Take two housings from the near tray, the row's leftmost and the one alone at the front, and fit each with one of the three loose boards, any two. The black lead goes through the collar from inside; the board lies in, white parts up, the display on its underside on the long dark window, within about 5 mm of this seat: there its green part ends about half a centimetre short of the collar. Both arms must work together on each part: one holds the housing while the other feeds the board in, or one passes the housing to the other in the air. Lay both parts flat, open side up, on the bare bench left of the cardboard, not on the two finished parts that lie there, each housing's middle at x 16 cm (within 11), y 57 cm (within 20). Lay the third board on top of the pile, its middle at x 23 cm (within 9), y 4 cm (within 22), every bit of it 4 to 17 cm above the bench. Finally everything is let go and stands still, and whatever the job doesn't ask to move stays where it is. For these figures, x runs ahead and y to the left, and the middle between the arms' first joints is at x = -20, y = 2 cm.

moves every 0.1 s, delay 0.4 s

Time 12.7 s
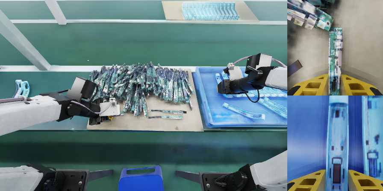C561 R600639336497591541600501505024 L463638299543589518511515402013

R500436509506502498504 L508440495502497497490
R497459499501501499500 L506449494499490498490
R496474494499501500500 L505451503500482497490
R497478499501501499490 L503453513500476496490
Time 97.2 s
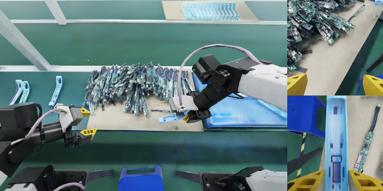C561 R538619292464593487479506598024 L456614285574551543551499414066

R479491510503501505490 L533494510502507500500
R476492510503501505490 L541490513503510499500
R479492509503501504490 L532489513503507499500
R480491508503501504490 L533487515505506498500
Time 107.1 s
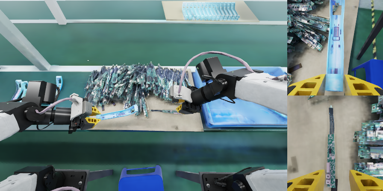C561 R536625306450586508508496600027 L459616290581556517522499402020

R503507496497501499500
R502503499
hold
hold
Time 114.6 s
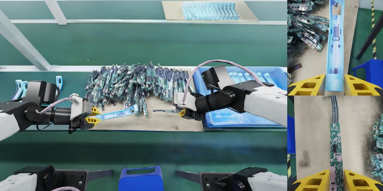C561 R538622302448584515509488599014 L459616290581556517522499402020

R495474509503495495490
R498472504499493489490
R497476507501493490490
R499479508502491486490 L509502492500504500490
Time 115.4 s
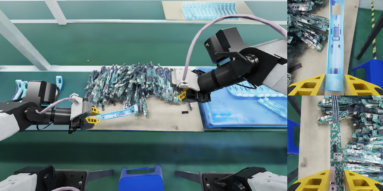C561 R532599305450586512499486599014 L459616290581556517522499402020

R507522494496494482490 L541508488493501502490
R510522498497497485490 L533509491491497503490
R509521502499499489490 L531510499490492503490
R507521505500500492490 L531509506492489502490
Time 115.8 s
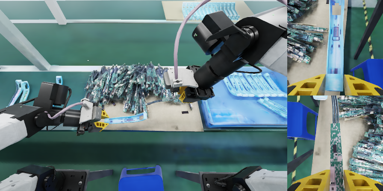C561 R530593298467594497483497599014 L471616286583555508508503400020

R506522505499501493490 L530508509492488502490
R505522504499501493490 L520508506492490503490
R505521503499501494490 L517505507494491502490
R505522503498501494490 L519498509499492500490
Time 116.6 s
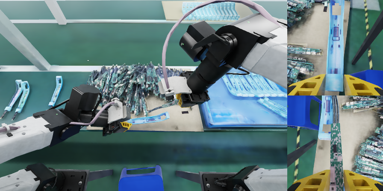C561 R531598298476597497481499598014 L489619287581557511515497401020

R504519502498500495490 L513493508502496499490
R504519502498500495490 L514493507502497498490
R504519503498500495490 L514493507502497498490
R504520502498501495490 L513493507502497499490
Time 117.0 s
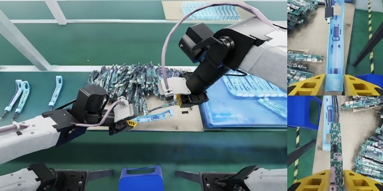C561 R531599298476597497482498598014 L493619289580558514519496402020

R505519502498501495490 L511493506502497499490
R505518501498500495490 L509492505502498499490
R505516502498500495490 L507493504
R505516502498500495490 L507493503
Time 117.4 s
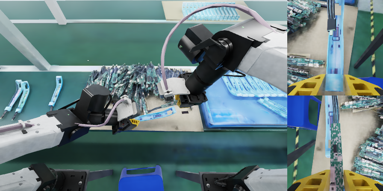C561 R530600299476597498482498598014 L496619290580558516522497402020

R505516501498500495490 L507494502
R505514501499500495490 L507494502
R503508501500500497490 L505495502
R502503501 L503497502
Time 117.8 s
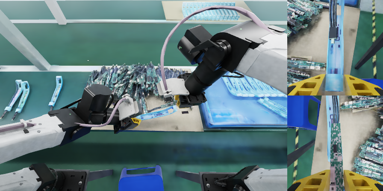C561 R530601299476597497482498598014 L497619291580558517523497403020

L501499501
hold
hold
hold
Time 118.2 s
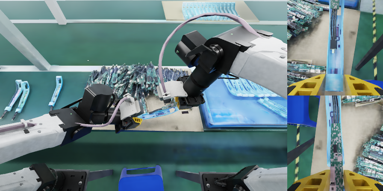C561 R531604299480598496482500598014 L498618291580557518523498403020

R500503496499499500490
R500506494498499499490
R499506493
R498506496499500501490
R497506498
R498504499
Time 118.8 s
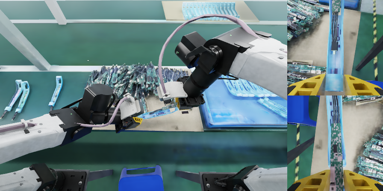C561 R532605298481598496482501598014 L498618292580557519524498403020

R497504500500501502490 L501498499
R495504502501501503490 L501497499
R495503501500501503490 L501497499
R497501499 L501498500
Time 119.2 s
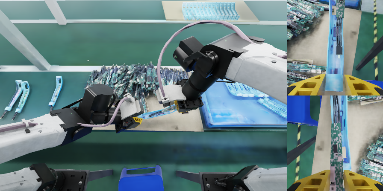C561 R531608297481598495481501598014 L498618292580557519524498403020

R497500499 L501497499
R497500499 L501497499
R497500499 L501497499
R497499498 L501497499
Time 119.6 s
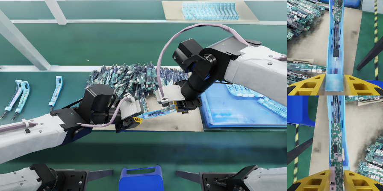C561 R531609298480598497481500598014 L498618292580557519525498403020

R498500498 L501498499
R498500499
hold
hold
hold
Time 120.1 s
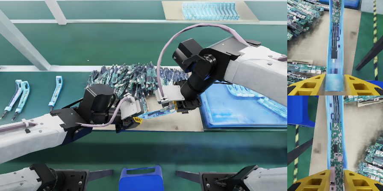C561 R530609298479598496482500598014 L499618292580557518524498403020

R498500497500499500490
R496501495
R494502494
R493503494499499501490
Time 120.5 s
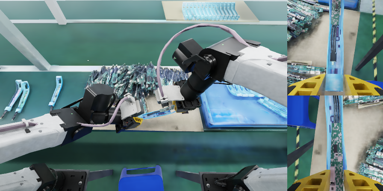C561 R530609298478598496482500598014 L499618291580557518523498403020

R492504494498499502490
R491504494498500502490
R489506493498499503490
R489507493498500503490
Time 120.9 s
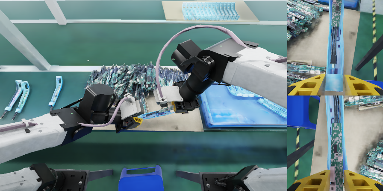C561 R529610297478597496482500598014 L499618291580557518523498403020

R489508493497500504490
R489508492497500504490
R488509492497499505490
R487509492497499505490
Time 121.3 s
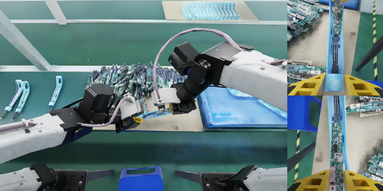C561 R526611296475597495482500598014 L499618292580557518524498403020

R487508492497499505490
R488506493497500504490
R492504494498500503490
R492504496498500503490
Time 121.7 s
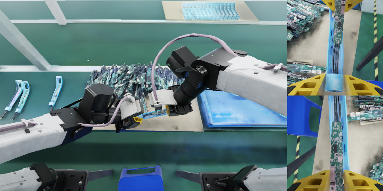C561 R523614296470595494482500598014 L498618292580557519524498403020

R492504497499500503490
R494503497
R495501498499500502490
R494499500500500502490
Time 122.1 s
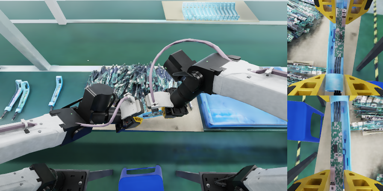C561 R519615294465594493482501598014 L499617292580557519524499403020

R495499500
R497499499
R498499499
R498499499
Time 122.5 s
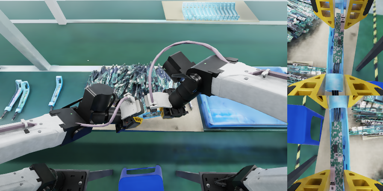C561 R517616294462592493483501599014 L499617292581556518523498403020

R498499499
R498499499
hold
hold
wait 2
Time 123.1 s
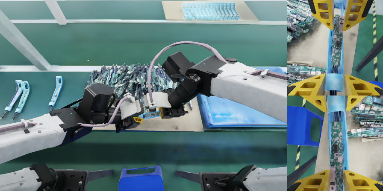C561 R517616294462592493483501599014 L499617292581556518523498403020

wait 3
R501502501499500501490
R503505501
R501505501498499502490
R500506501498498503490
R498503501499497504490
R498501501500497505490
R500501501500497503490
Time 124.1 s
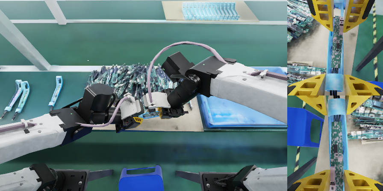C561 R516616294461592492482501598014 L499617292581556518523498403020

R502501501
R503501501
R503501501
R503501501
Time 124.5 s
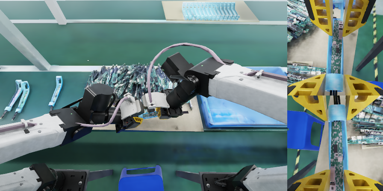C561 R514617294457590491481501598014 L499617292581556518523498403020

R503501501
R502501501
R502501500
hold
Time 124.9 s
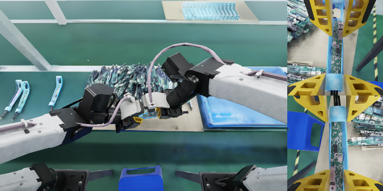C561 R514617294456589490480501598014 L499617292581556518523498403020

hold
hold
R501501500
R502501500
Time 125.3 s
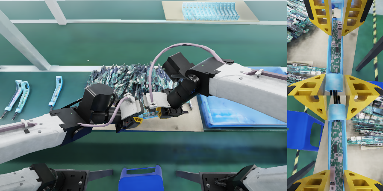C561 R515617294456589490479500598014 L499617292581556518523498403020

R502501500
R502501500
hold
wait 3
R501501500500500500514
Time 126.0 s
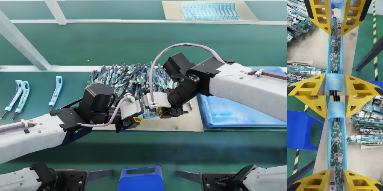C561 R515617295456589490479501598014 L499617292580556518523498403020

R501501500500500500510
R500500500500500500507
hold
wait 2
R496488505503500502500
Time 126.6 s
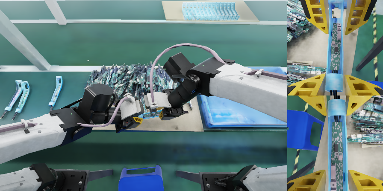C561 R515617295456589490479501598024 L499617292580556518524498403020

R492477511505500504500
R490463515507500505500
R489451518509500506500
R491452517509501506500
R504453511506502504500
R517453506503504502500
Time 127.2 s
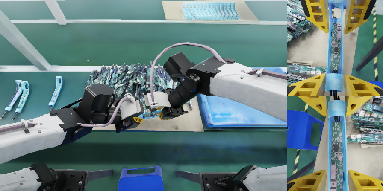C561 R515616295456589490479500598024 L499617292580557519524498403020

R514460507505504503500
R517468504505502503500 L495494504501498498490
R524476496501501501500 L489488508503497497490
R527479496501499501500 L480479512504495497490
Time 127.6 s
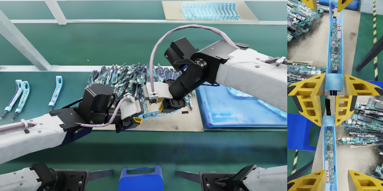C561 R517605297456589491482501598024 L499617292580557519524498403020

R524480499504498502500 L473469515506495495490
R516481501506497503500 L469465515507496495490
R511483501506496503500 L467466513507497496490
R508485500505497503500 L467467512507498496490
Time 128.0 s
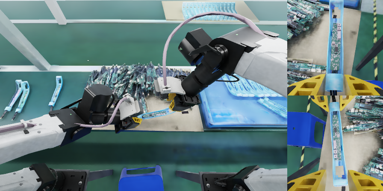C561 R526600296458590489485505599024 L496617293580557521527498404020

R506487501505497503500 L478470511508500496490
R505486501505498503500 L477471509507501497490
R506487500505498502500 L471473507505502498490
R506487500505498502500 L465469509506501498490
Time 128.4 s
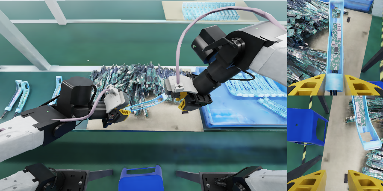C561 R530598296458590488484505599024 L485610297578555529534500406020

R506487500504498502500 L465468504508503498490
R506488500504499502500 L466470498508504497490
R505488501505499502500 L470473496509505497490
R503488500505498502500 L470474495510501497490
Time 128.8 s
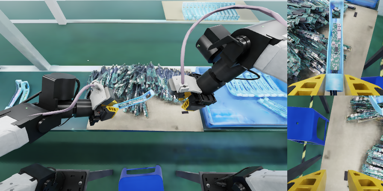C561 R533598296457590488482504598024 L472608299575558531540497408020

R502489498504498502500 L468475494510497497490
R501490498503498502500 L475476496510497497490
R500490499504499502500 L473481500509493498490
R500490500504499502500 L468485502506488498490
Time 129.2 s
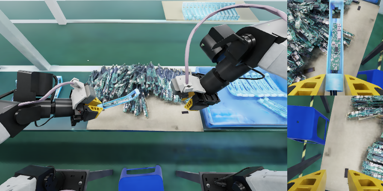C561 R535597295457590488481504598024 L461606297574560531542494409020

R500490500504499502500 L475487501505490498490
R499490500504500502500 L474490500504489498490
R499491500503500501500 L470492500503485497490
R499494501 L464494500502481498490
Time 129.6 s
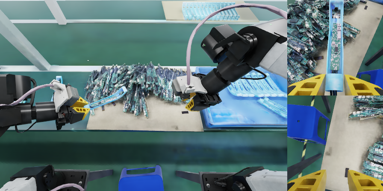C561 R535597295457590487480504598024 L450603295571558540551497414020

R499497502 L464496499501481497490
R499498502 L466501500500481497490
R499498502 L468504500499481496490
L471509502498481496490
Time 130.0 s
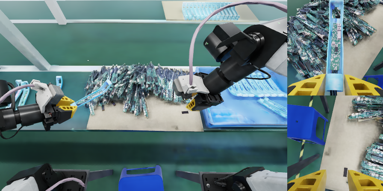C561 R535595294456589489479501598024 L439602296562558554566499425020

L473512504498481496490
L478521506495481495490
L482528507493481495490
L486535511492481495490
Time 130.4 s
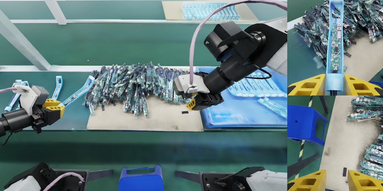C561 R535595295456589490479500598024 L427603297549557565581498441020

L489540513490480495490
L494530508491485494490
L488527511492481496490
L481523517496478499490
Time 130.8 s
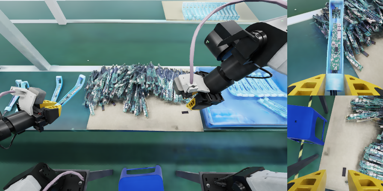C561 R535594295456589490479500598024 L419610300537558573590497457020

L484520513496481499490
L482521509495480498490
L481516510498481500490
L484513508499484500490
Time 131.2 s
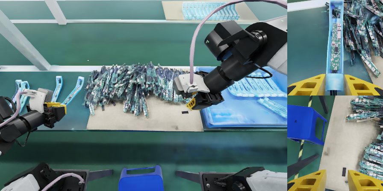C561 R535594295456589490479500598024 L416621307524560576596495473020

L485513504499486499490
L485510504500488500490
L487508504501490500490
L491507503501493500490
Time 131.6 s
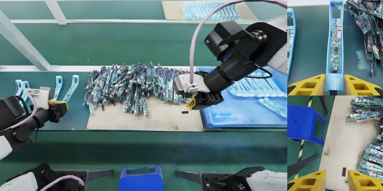C561 R535594295456589490479500598024 L411626310511562578599496490020

L495507502501496500490
L497507502501498500490
L498506502502499500490
L498501503503499501490
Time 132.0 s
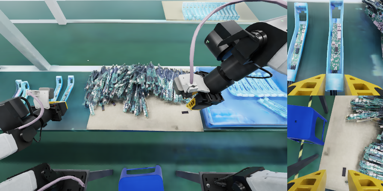C561 R535594295456589490479500598024 L407629312502560580600497499020

L498497504503499501490
L498494504503499501490
L498496503
L499497502
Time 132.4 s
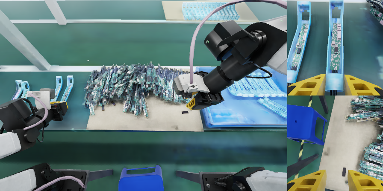C561 R535594295456589490479500598024 L406631313501559581600497500020

L499497502
L499498501
L499498501
L499498501
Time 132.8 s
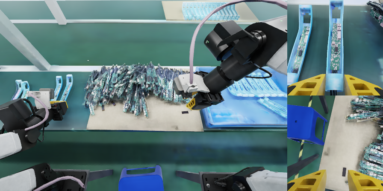C561 R535594295456589490479500598024 L406630313500557582600499500020

L499498501
hold
hold
hold
hold
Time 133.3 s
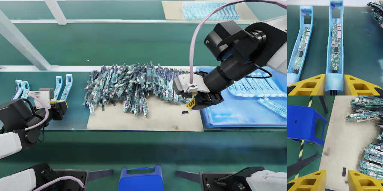C561 R535594295456589490479500598024 L406630314500557582600498501020

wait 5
L502513495496500498490
L505527490492500496490
L505527489492500496490
L505527489493500497490
L503522494497500499490
L502521496
L502521495497500499490
L502519495497500499490
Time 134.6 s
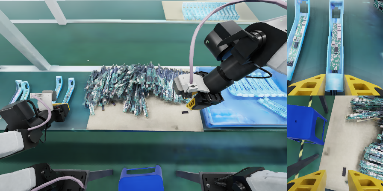C561 R535594295456589490479500598024 L406635312501560580600496501020

L503519494497500499490
L502513495499500499490
L501507496500500500490
L502507495498500499523
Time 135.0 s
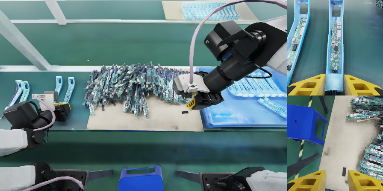C561 R535594295456589490479500598024 L406637314500557582600498501020

L502507495498499499523
L502507495498500499515
L502508495497500499500
L502509494496500499500
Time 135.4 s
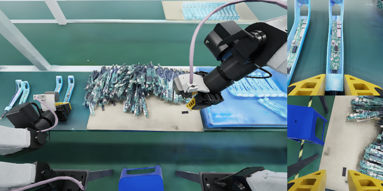C561 R535594295456589490479500598024 L405638315500554584600499501027

L502509494497500499500
L502508494497500499500
L501506496
L497482504505500502500
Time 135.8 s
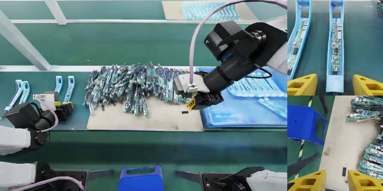C561 R535594295456589490479500598024 L405637315499554584600500501042

L494462510512499505500
L492449510514499506500
L492447507512499505500
L493453501507499504500
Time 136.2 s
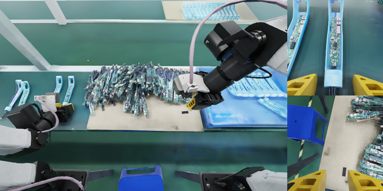C561 R535594295456589490479500598024 L406639314500556583600499501042

L494452501507499504500
L492452500507499503500
L492454499506500503500
L495470499503501502500
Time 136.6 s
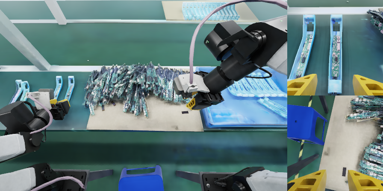C561 R535594295456589490479500598024 L406628314498550587600501501042

L499481501501502501500
L500491501500502500500
L500491502501502500500
L499489503501502501500
